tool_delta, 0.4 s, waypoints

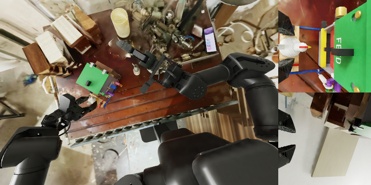R -85 379 207, -84 4 54, -19 -95 -23, 28. L -313 595 -47, 21 91 36, 87 -1 -49, 48. Camera 700, -1 100 0, 100 1 0

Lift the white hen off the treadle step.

R500500500500500500502 L440477457505509491455
